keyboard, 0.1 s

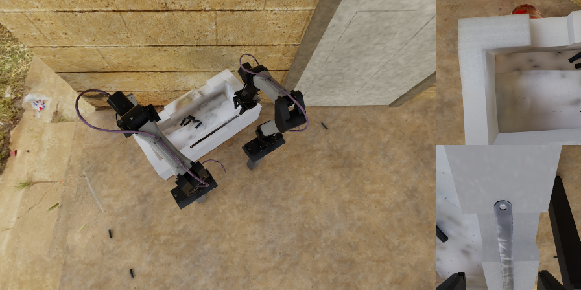R 103 1017 531, -31 93 -22, 58 0 -81, 35. L -304 826 384, -24 88 41, 85 -1 52, 90. Camera 1585, 0 95 32, 100 0 0

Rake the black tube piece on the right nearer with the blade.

R> a4 f9 s2
